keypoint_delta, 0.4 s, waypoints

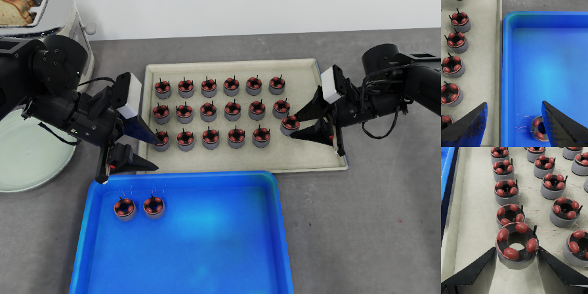R 143 558 450, -83 55 6, 9 2 100, 35. L -109 488 340, 70 72 1, 4 -3 -100, 48. Camera 604, 0 81 59, 100 0 0

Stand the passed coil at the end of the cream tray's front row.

R499519500502500516499499486 L500500500500500505500500496
